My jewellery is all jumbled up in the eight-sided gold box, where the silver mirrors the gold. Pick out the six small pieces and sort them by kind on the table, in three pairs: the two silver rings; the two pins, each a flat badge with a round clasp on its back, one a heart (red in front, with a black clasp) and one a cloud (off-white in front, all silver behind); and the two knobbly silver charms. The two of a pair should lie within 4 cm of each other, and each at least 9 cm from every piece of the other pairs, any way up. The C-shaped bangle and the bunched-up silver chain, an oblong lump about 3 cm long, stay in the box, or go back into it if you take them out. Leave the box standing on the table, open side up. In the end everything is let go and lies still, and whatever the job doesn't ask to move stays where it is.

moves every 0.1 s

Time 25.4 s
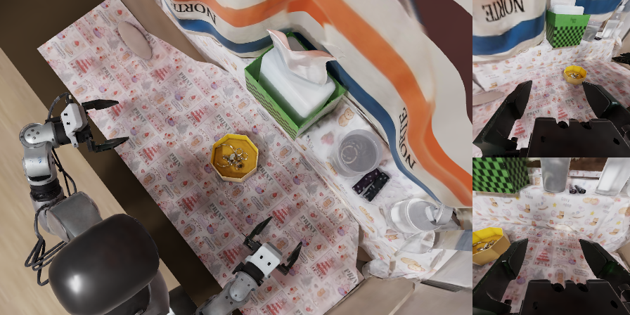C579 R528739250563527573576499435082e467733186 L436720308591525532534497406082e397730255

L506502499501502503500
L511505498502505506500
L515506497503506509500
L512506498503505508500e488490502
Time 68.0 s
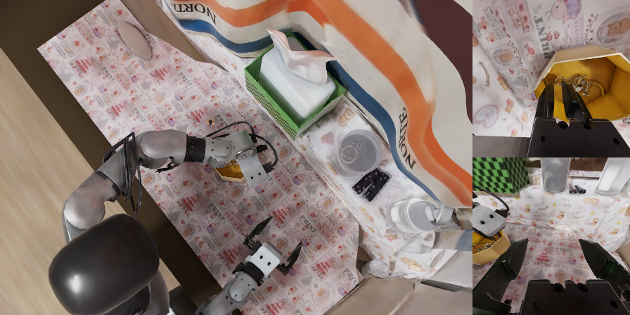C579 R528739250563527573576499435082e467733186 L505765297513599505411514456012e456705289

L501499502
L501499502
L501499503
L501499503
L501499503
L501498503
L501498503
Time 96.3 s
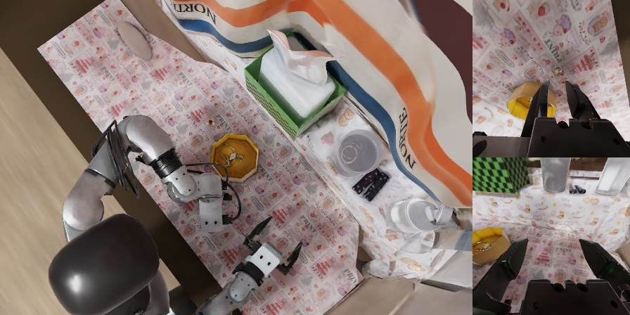C579 R528739250563527573576499435082e467733186 L484755270502600500400502495026e450698295

hold
hold
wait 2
L503496504500497500500
L506494509500495500500
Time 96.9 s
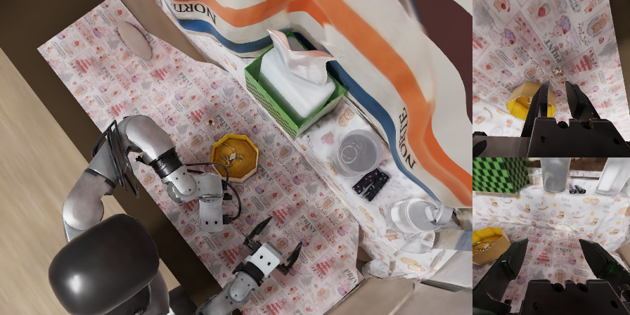C579 R528739250563527573576499435082e467733186 L484755270501600500400501493026e450698295

L508492512500493499500
L510491513500492499500
L507493509500495499500
L507495510501495499500
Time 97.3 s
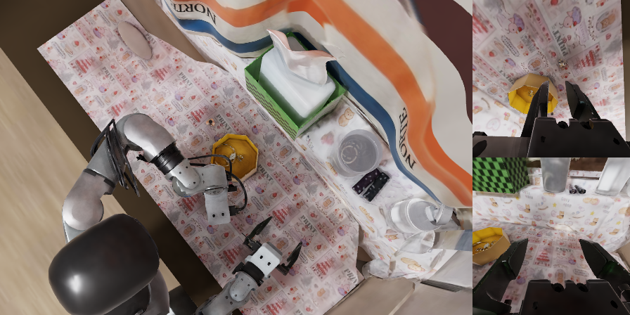C579 R528739250563527573576499435082e467733186 L486753274502600500401502485026e450697296

L508496511501494499500
L511495514501492499500
L511495515500492500500
L510496513500494500500
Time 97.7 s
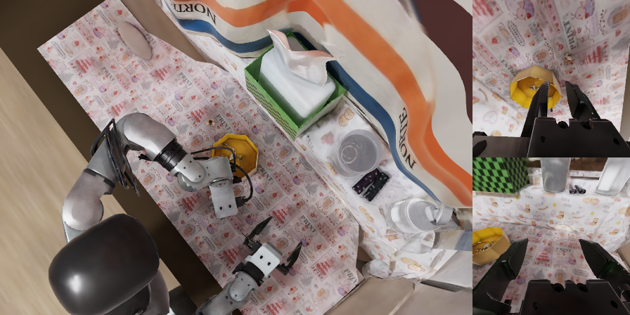C579 R528739250563527573576499435082e467733186 L488752278501600501403502477026e450696296

L510497513500494499500
L510498513500493499500
L511498514500493499500
L511499514500492499500
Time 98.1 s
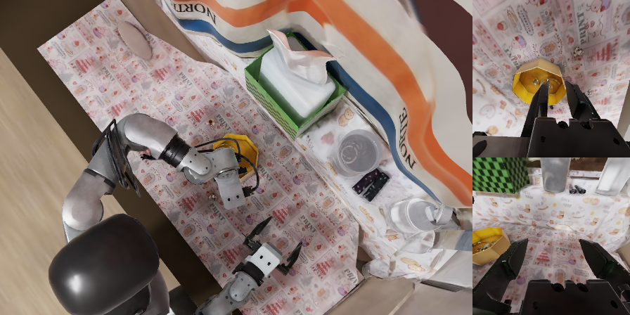C579 R528739250563527573576499435082e467733186 L492752283501600501405501468026e451696295

L510499512500494499500
L509501511501494499500
L509504512501493499500
L509506513501492499500
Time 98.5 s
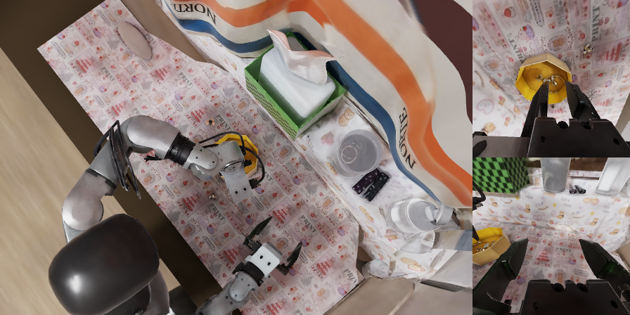C579 R528739250563527573576499435082e467733186 L494753287501600501408501461026e452697294

L509507513500492499500
L508506511500494499500
L507506510500494499500
L506506509501494499500
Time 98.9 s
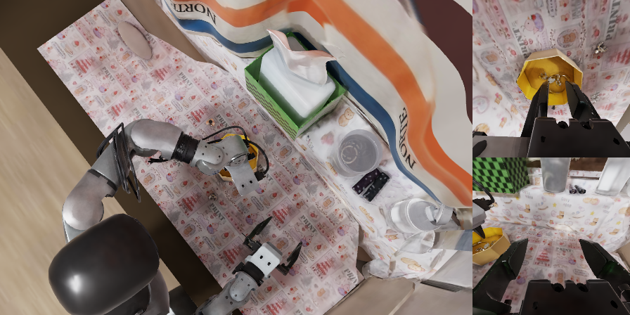C579 R528739250563527573576499435082e467733186 L496756290501600501412501453026e454699293

L506506509501495499500
L506506508501495499500
L505505507500496499500
L505505507500496499500
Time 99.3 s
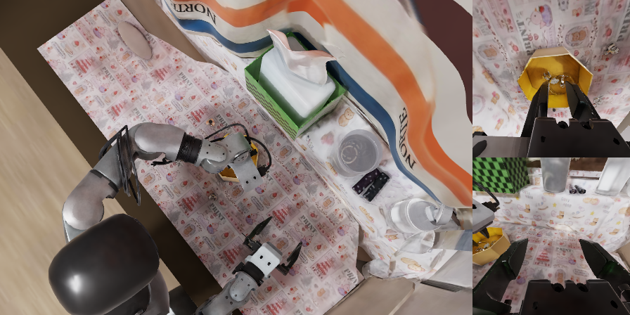C579 R528739250563527573576499435082e467733186 L498758292501600501414502449026e455700292

L504504506501497499500
L504503506501497499500
L504502505
L503503504501498499500
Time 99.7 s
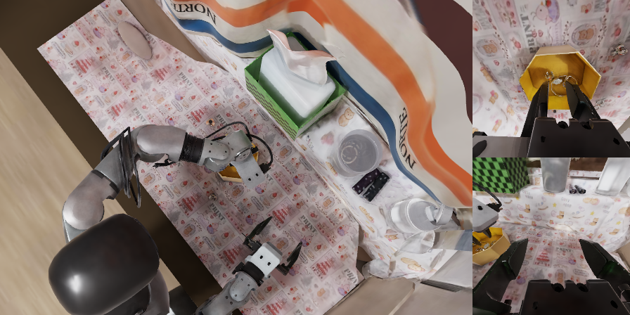C579 R528739250563527573576499435082e467733186 L498760293502600501416502446026e456701291

L503504503
L502504503
L503504504500499499500
L503504504500498499500
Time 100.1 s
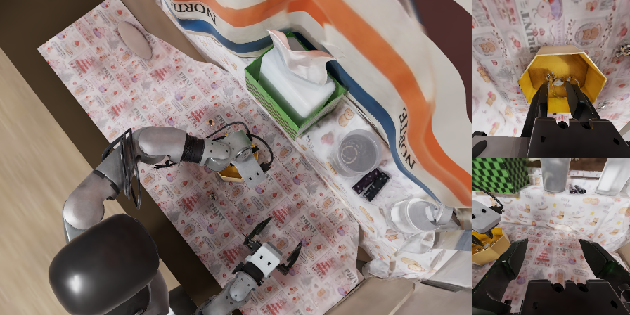C579 R528739250563527573576499435082e467733186 L499761294502600501417502444026e456702290

L503504503
L502504503
L502504503501499500500
L503504503
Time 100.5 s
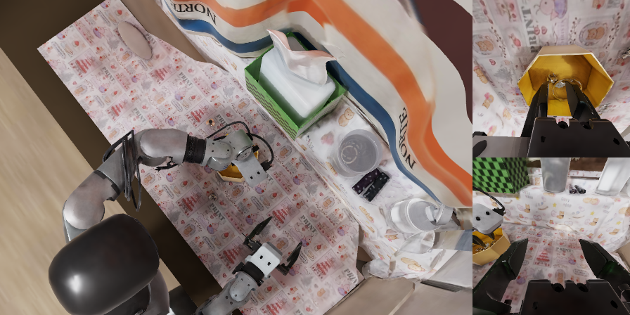C579 R528739250563527573576499435082e467733186 L499763294502600501418502443026e457703289

L502502503
L501501503
L501500503
L501500503
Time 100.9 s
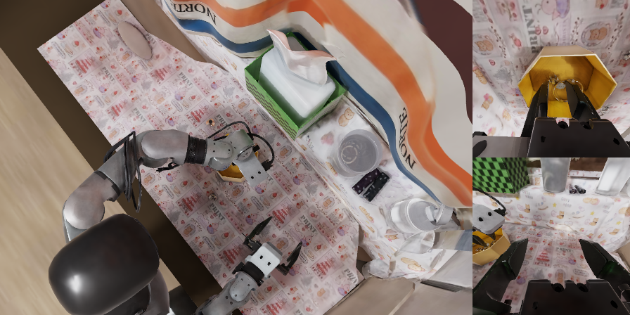C579 R528739250563527573576499435082e467733186 L500764295502600501418502443026e457704289

L501499502
hold
hold
L503501503501494499500
L505503504501487499500
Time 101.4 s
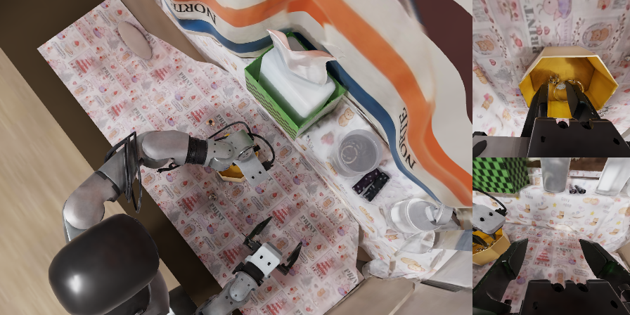C579 R528739250563527573576499435082e467733186 L500764295502600501420502440026e458704288

L504505504501489500500
L502506504501494500500
L500507504
L501507502
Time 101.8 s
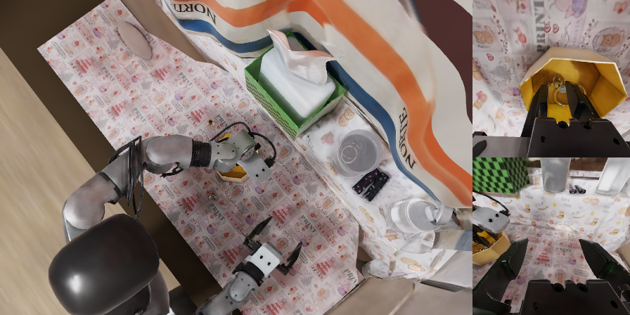C579 R528739250563527573576499435082e467733186 L501767295502600502425503434026e459705286

L501504502
L501501502
L500500502501500500495
L500500501501500500495
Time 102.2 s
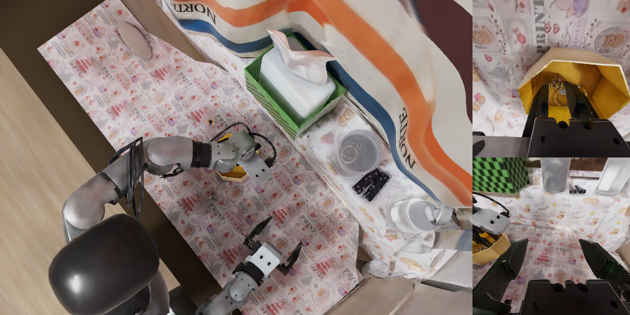C579 R528739250563527573576499435082e467733186 L501767295502600502425503434024e460706285

L500500501501500500492
L500500501501500500492
L501500501501500500492
L501500501500501500493
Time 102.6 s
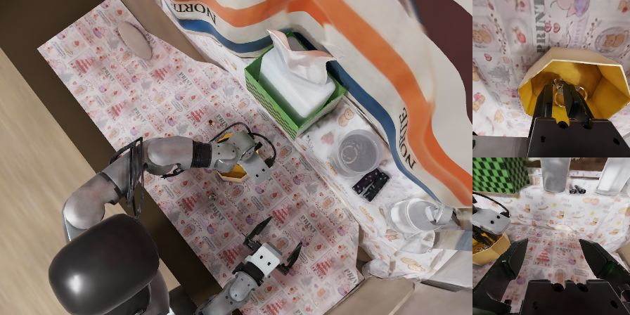C579 R528739250563527573576499435082e467733186 L501767295502600502425503434016e460706285

L500500501500500500495
L500499501501501500495
L500488501501501500506
L500477502
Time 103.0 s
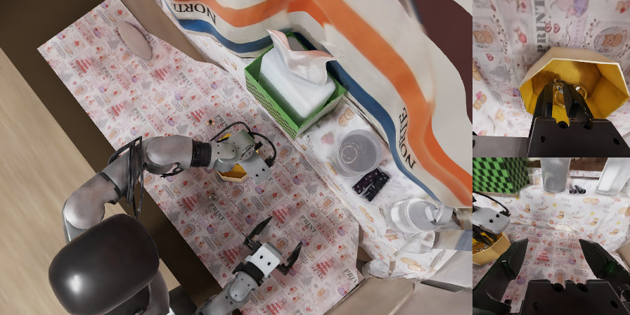C579 R528739250563527573576499435082e467733186 L501765296502600502425503434015e459704286

L494463508
L488456513
L490472509
L496491500
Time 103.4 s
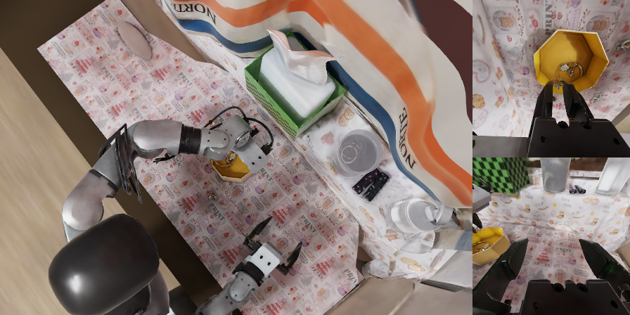C579 R528739250563527573576499435082e467733186 L498753300503600503425504434015e455698292

L500501497
hold
hold
hold
L496499496500503500500
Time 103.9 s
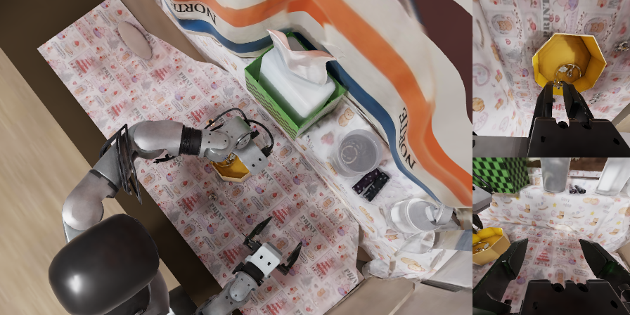C579 R528739250563527573576499435082e467733186 L498754299502600502424503435015e455698292

L492497491500506500500
L490496487500508500500
L490496486500508500500
L492497488500507500500
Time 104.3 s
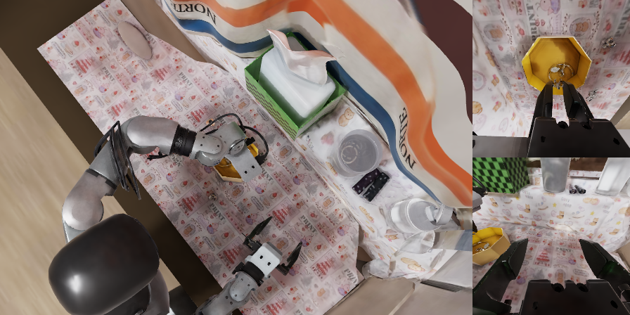C579 R528739250563527573576499435082e467733186 L495752295502600502419503441015e452697294

L492497488500507500500
L491497487500507500500
L490497487500508500500
L490497486500508500500
